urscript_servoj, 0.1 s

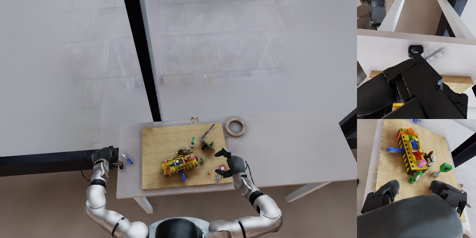R joints -34 -83 68 -5 37 -14 -36, 308 -180 149, 30 75 -59, 90 -2 44, 54, tips -14 43 129, -15 106 126, -47 34 57. L joints -65 70 -94 34 -34 5 5, 358 293 93, 6 -49 -87, 99 14 -1, 31, tips 25 58 120, 29 97 126, 51 33 44. Camera -41 -21 1173, 49 0 -87, -3 -100 -2
servoj([-0.5878, -1.4443, 1.1913, -0.0919, 0.6377, -0.2454, -0.6261]) # right
rq_move(109) # right
set_thumb([-0.014, 0.043, 0.129]) # right
set_index([-0.015, 0.106, 0.126]) # right
set_middle([-0.047, 0.034, 0.057]) # right
servoj([-1.1352, 1.2158, -1.6370, 0.5988, -0.5914, 0.0887, 0.0804]) # left
rq_move(173) # left
set_thumb([0.025, 0.058, 0.120]) # left
set_index([0.029, 0.097, 0.126]) # left
set_middle([0.051, 0.033, 0.044]) # left

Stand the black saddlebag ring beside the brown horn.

servoj([-0.5866, -1.4447, 1.1911, -0.0927, 0.6351, -0.2459, -0.6264]) # right
rq_move(94) # right
set_thumb([-0.014, 0.044, 0.129]) # right
servoj([-1.1118, 1.1852, -1.6385, 0.6141, -0.5984, 0.0985, 0.1026]) # left
rq_move(182) # left
set_thumb([0.026, 0.058, 0.120]) # left
set_index([0.030, 0.098, 0.126]) # left
